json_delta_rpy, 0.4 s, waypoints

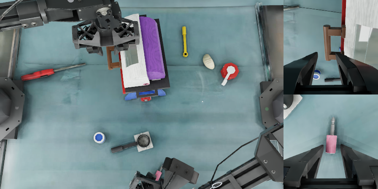R -208 -45 18, 38 0 -93, -43 -89 -18, 26. L 125 91 186, 1 6 -100, 12 -99 -6, 28. Camera -155 2 783, 26 0 -97, 1 -100 0

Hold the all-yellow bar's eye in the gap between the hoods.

{"right": {"position": {"x": -3.9, "y": 0.8, "z": 14.4}, "rotation": {"roll": 0.4, "pitch": 0.1, "yaw": -0.2}, "grip": 0.42}, "left": {"position": {"x": 0.0, "y": 0.1, "z": -0.1}, "rotation": {"roll": 0.2, "pitch": 0.0, "yaw": 0.0}, "grip": 0.46}}
